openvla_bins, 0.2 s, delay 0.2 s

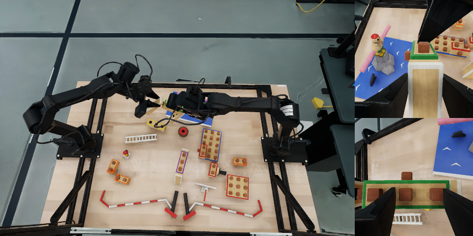R 10 -51 941, -47 -12 88, 82 30 48, 45. L -86 -70 927, 82 30 49, -4 88 -47, 31. Camera 1034, 0 -42 -91

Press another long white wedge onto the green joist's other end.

128 128 128 128 128 128 0 131 129 129 128 128 128 0
